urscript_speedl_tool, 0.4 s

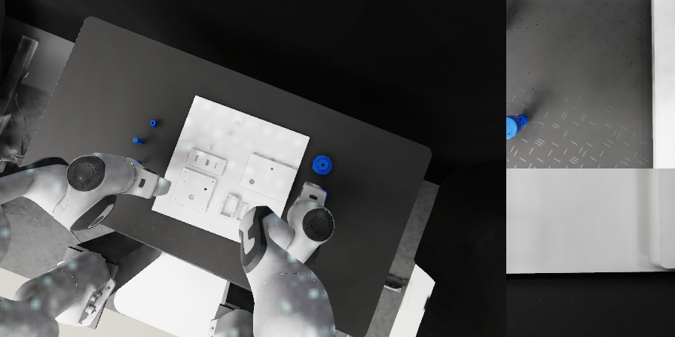R 132 896 -99, -1 100 -3, 37 3 93, 77. L -324 836 19, -1 100 1, 93 1 -36, 11. Camera 910, 0 100 5, 100 0 0

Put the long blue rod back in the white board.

speedl(in_tool([0.000, 0.001, -0.004, 0.00, 0.00, -0.01]), a=5) # right
rq_move(0) # right
speedl(in_tool([0.085, 0.113, -0.001, 0.00, 0.00, 0.00]), a=5) # left
rq_move(255) # left
